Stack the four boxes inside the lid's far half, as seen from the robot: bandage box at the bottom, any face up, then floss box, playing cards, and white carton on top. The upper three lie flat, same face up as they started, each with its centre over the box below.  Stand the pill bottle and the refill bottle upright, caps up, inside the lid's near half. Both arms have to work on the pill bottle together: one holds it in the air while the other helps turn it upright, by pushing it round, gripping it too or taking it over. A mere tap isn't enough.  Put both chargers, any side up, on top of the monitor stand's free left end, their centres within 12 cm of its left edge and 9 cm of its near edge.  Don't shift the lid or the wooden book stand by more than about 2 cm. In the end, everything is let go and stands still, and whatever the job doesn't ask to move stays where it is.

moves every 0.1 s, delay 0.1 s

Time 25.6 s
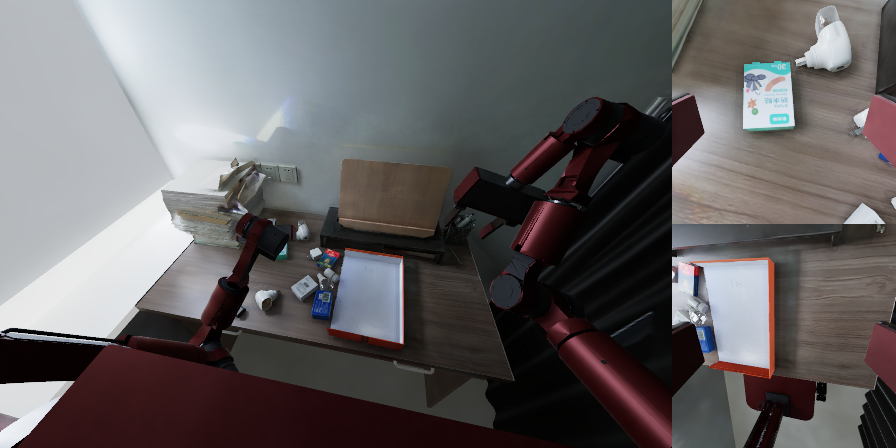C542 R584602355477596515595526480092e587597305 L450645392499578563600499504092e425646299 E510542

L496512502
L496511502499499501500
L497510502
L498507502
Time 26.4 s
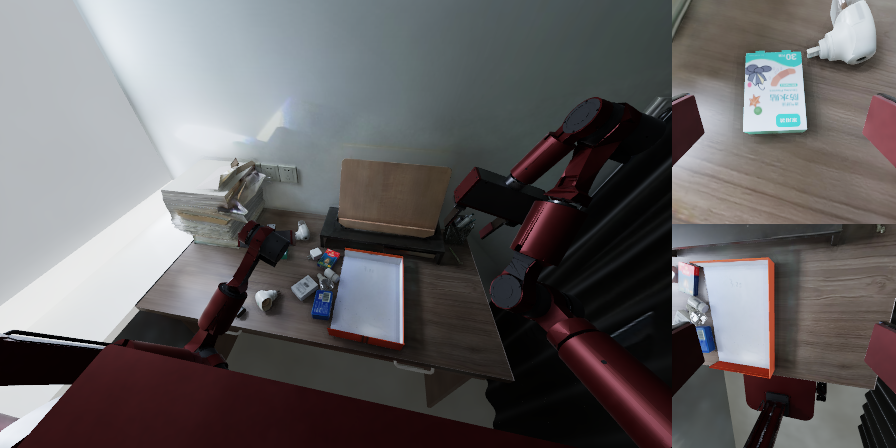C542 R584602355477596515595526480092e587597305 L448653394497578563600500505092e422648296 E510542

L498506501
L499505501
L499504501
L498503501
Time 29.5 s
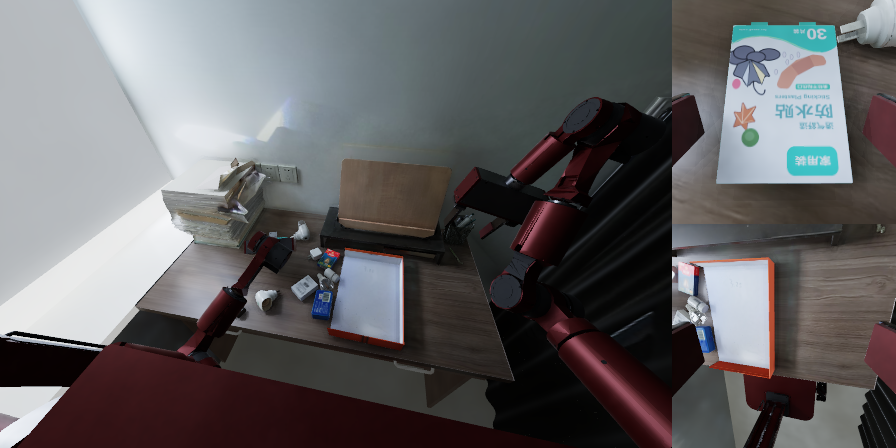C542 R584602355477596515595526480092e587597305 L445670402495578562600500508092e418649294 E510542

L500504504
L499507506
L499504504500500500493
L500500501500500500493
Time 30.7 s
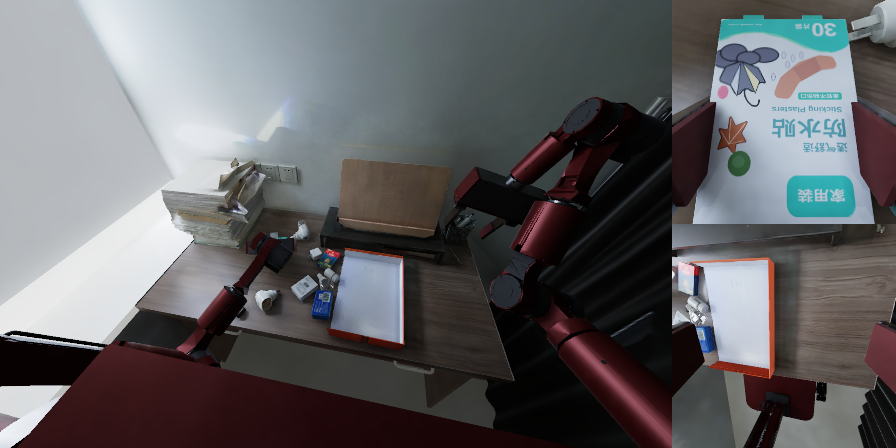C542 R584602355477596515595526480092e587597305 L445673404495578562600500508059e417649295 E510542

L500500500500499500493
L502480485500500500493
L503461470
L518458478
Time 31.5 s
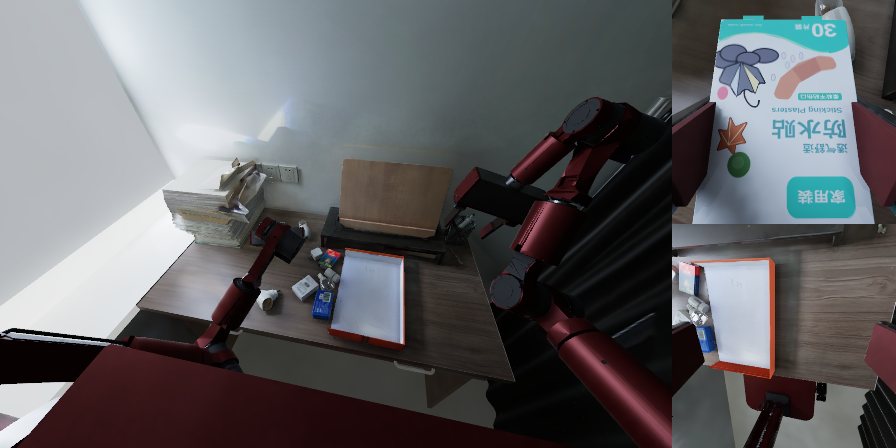C542 R584602355477596515595526480092e587597304 L458650394495578562600500509059e431644299 E510542

L538457494
L523474497
L507492500
hold
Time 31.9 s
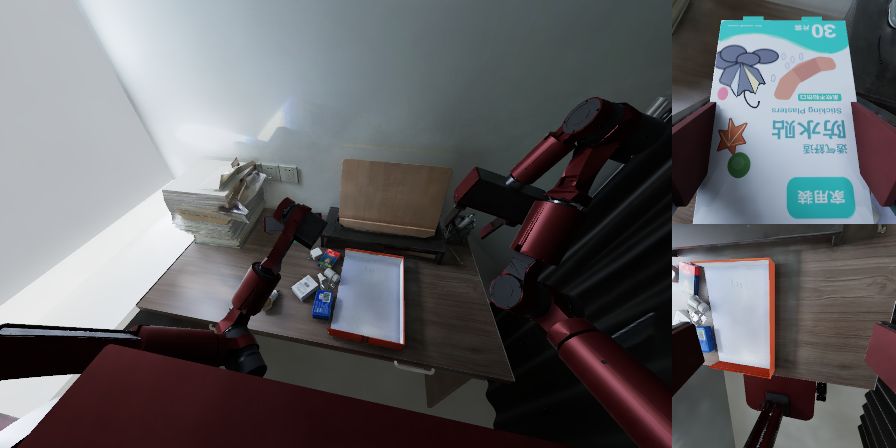C542 R584602355477596515595526480092e587597304 L470636392496578563600499508059e442636304 E510542

hold
hold
L516506498500502500490e502501497
L557524491501509501490e507503490
L599546477501516501490e512506483
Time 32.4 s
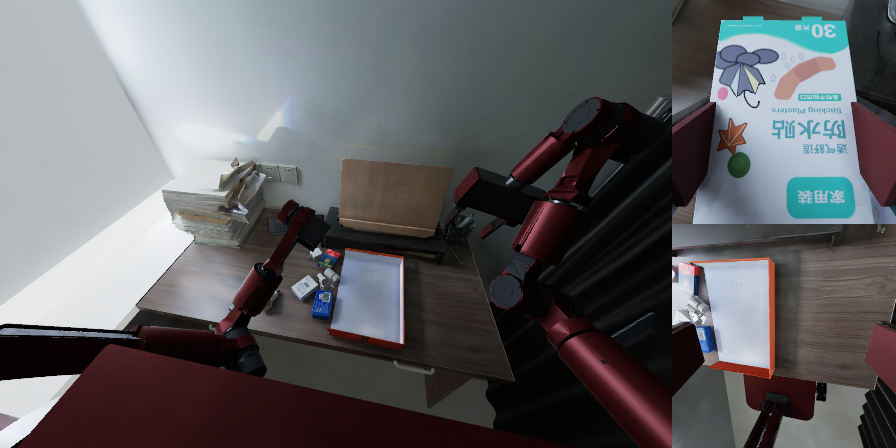C542 R584602355477596515595526480092e587597305 L476639392497578563600500506059e443637303 E510542

L616560459500520500490e514506479
L603558450499519500490e513505480
L566541460499512500490e510503486
L525516482499505500490e504501494
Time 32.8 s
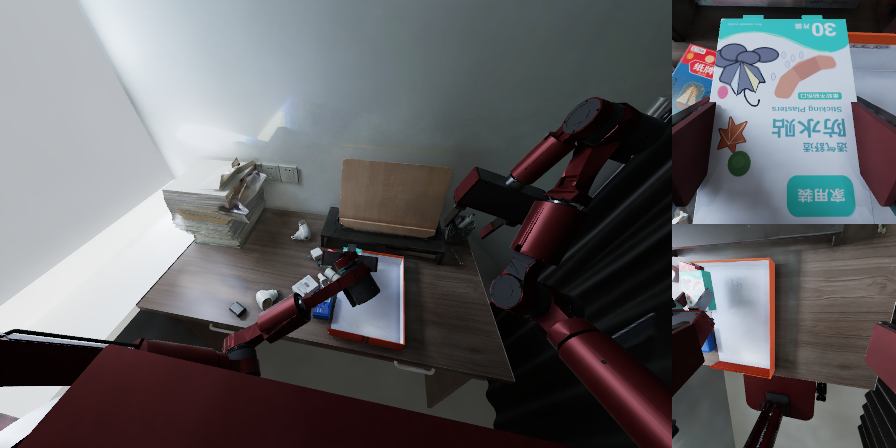C542 R584602355477596515595526480092e587597304 L518662374512578561598500481059e448639295 E510542

L504502496
hold
hold
hold
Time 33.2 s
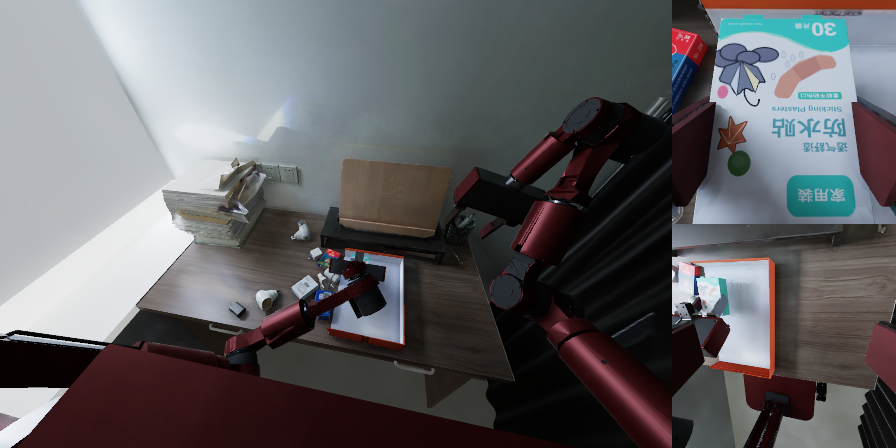C542 R584602355477596515595526480092e587597304 L522664372514578561598500478059e448639294 E510542

L501506500
L501512500
L501513500
L501513500e503504488
L501508500e505503487
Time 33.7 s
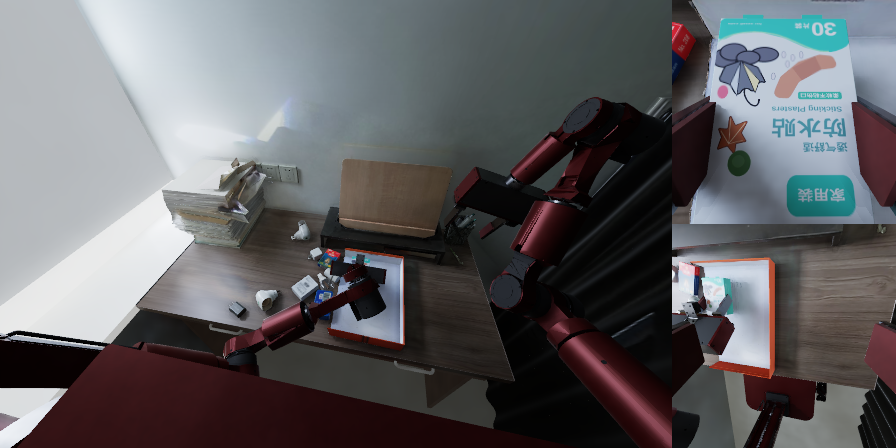C542 R584602355477596515595526480092e587597304 L522668372514578561598499478059e448640293 E510542

L501505499
L500506500
L500504500500500500523
L500501500500500500523
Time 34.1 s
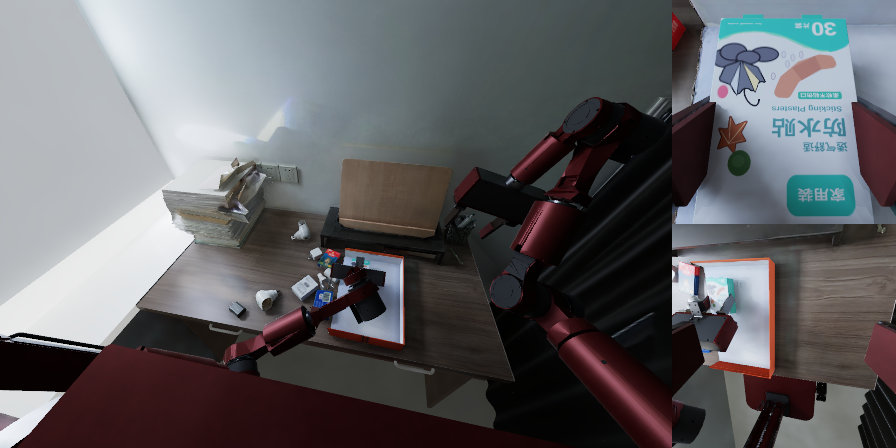C542 R584602355477596515595526480092e587597304 L523671372514578561598499478066e449641290 E510542

L500499500500499500509
hold
hold
hold
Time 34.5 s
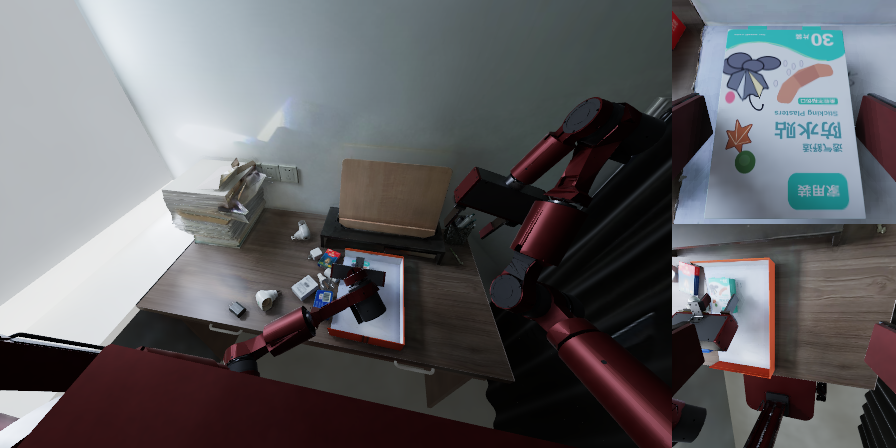C542 R584602355477596515595526480092e587597304 L523671372514578561598499478082e449641290 E510542

L498477493
L497453486
L488450479
L477456475e505504483
L484477484e504504485
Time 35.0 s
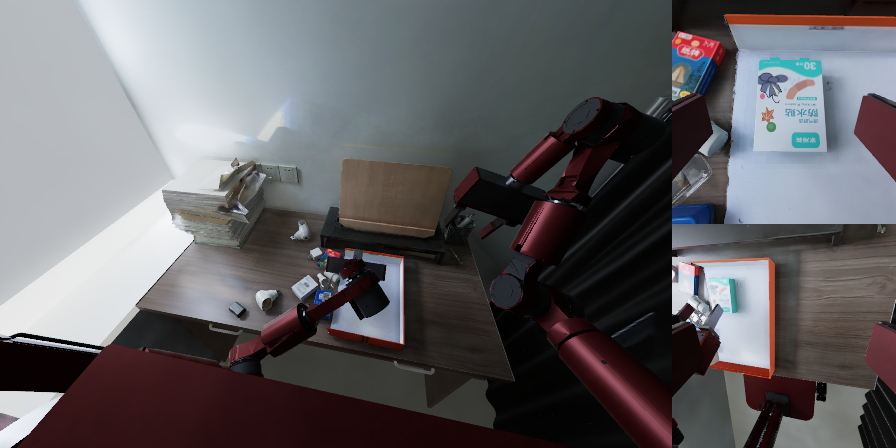C542 R584602355477596515595526480092e587597304 L518654365514578561598499479082e452640289 E510542

L497496495
hold
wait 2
L492504495497500500500e497502499
L473514481489497501500e492505498
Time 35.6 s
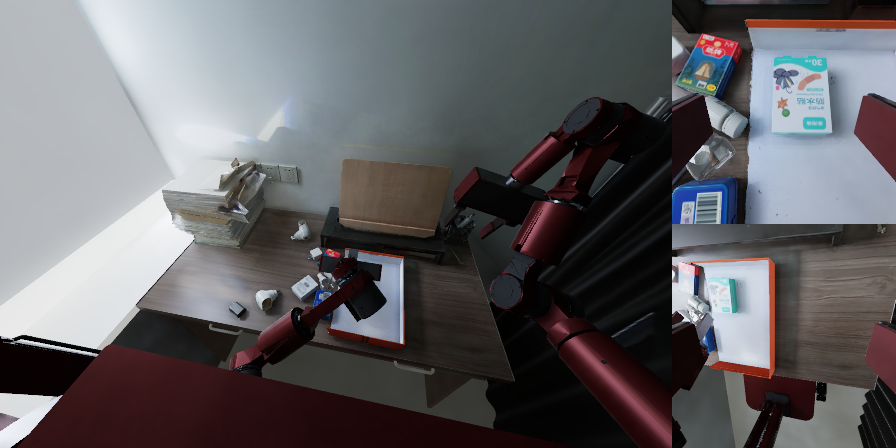C542 R584602355477596515595526480092e587597304 L515651362514579560598499479082e452641286 E510542

L453522464480495503500e488508496
L445522454476496504500e486509495
L452516456479498504500e487508496
L468509469486499502500e491505497
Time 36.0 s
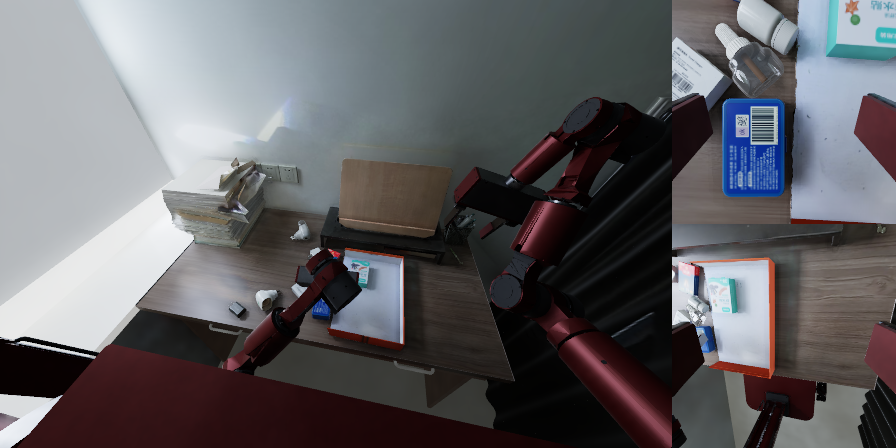C542 R584602355477596515595526480092e587597304 L496659347507593537599499485082e448644284 E510542

L488503488495500501500e496502498
L498500498
hold
hold
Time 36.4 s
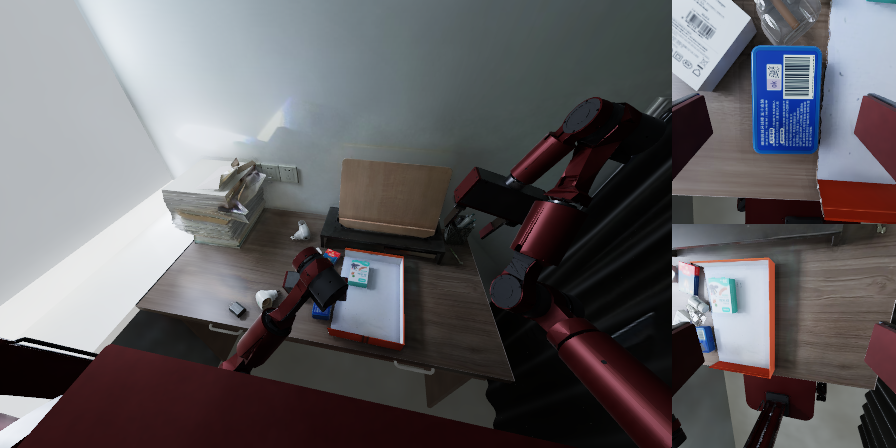C542 R584602355477596515595526480092e587597304 L490661342505596529599499485082e446645283 E510542

hold
L501506501
L501512502
L500513502
L501513501
L501513501
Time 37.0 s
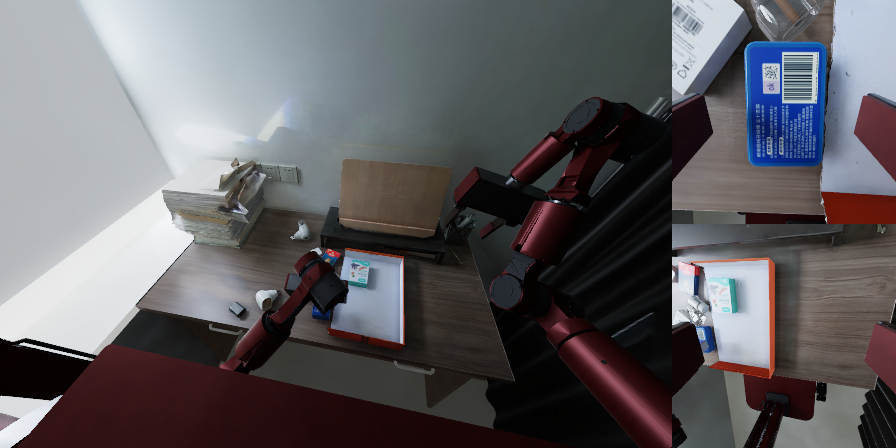C542 R584602355477596515595526480092e587597304 L491665343505596529599499485082e444646282 E510542

L501510501
L500509501
L500512501
L500511501
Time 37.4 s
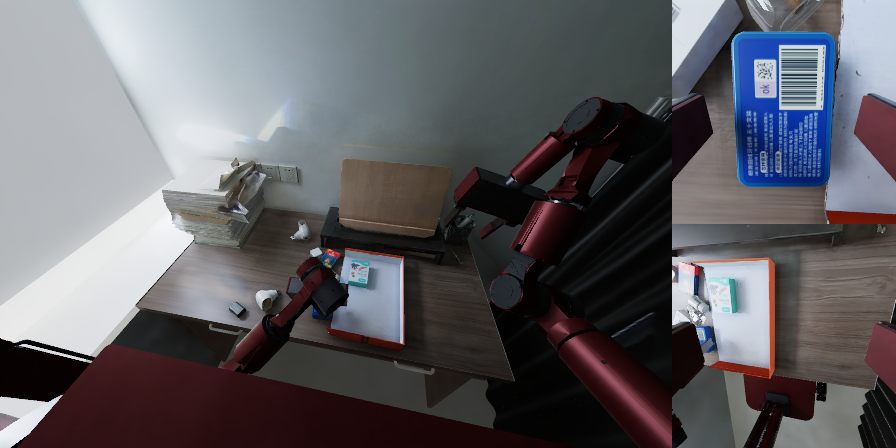C542 R584602355477596515595526480092e587597304 L491670343505596529599499485082e442648281 E510542

L500508501
L500507501
L500504501500500499495
L500501500500500499495
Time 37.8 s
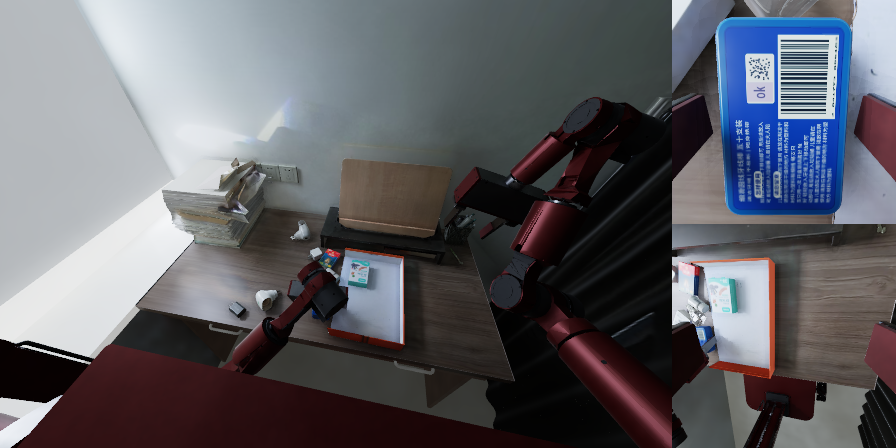C542 R584602355477596515595526480092e587597304 L491674344505596529599499485080e441649280 E510542

L500500500500500500490
L500499500500500500490
L500499500500500500490
L500500500500500500490
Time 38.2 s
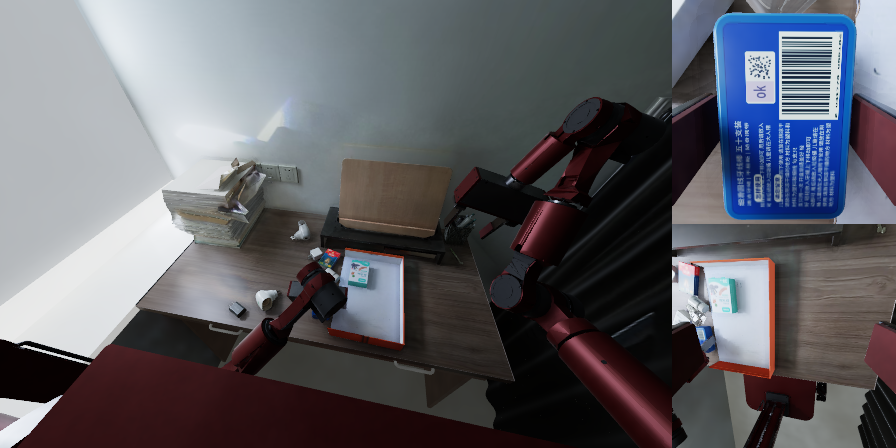C542 R584602355477596515595526480092e587597304 L491674344506596529599499485065e440649280 E510542

L500500500500500500490
L500499500500500500490
L500499500500500500490
L500500500500500500495
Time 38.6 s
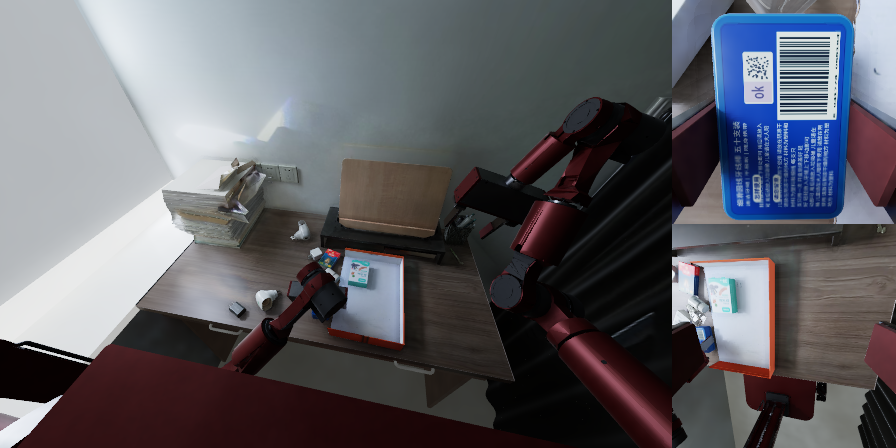C542 R584602355477596515595526480092e587597304 L491674344506596529599499485056e440649280 E510542

L501499500500500500495
L501475498500500500495
L500451495500500500505
L501467497
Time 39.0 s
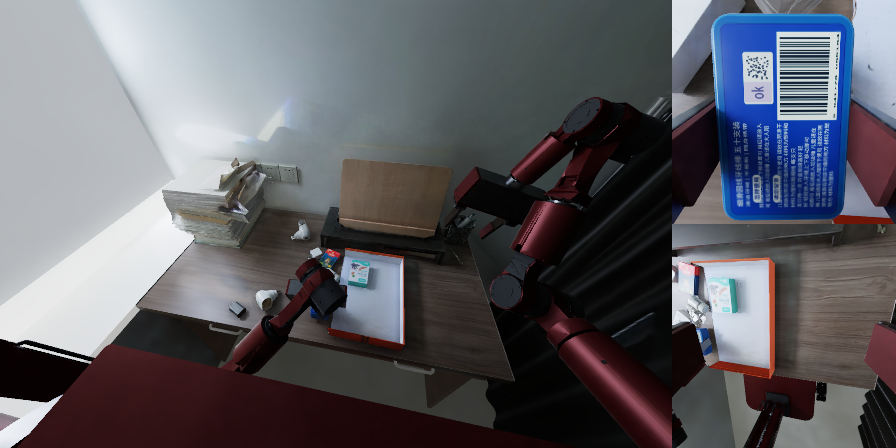C542 R584602355477596515595526480092e587597304 L490668342505596528599499485055e442648281 E510542

L501491500
hold
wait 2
L505500504e501497505
L518499515501503500500e504491516
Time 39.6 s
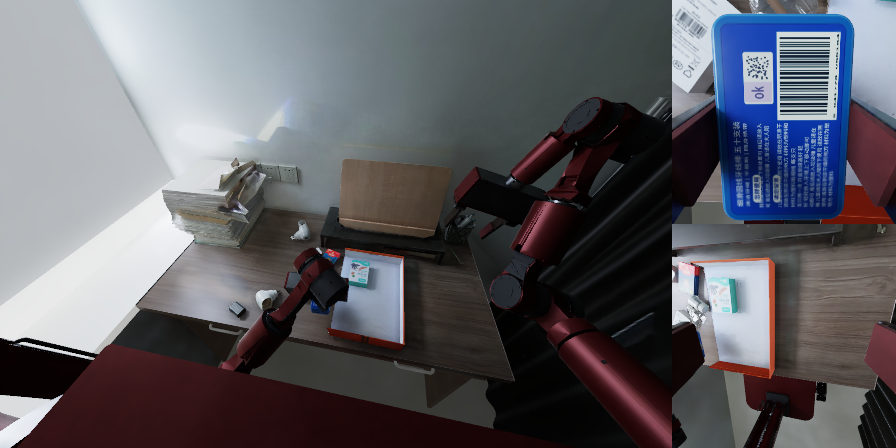C542 R584602355477596515595526480092e587597304 L491662342506596528599499485055e446645285 E510542

L533497528502505500500e507483529
L543496537503505501500e510475540
L545497541502505501500e511468544
L542497541500503500500e512464544
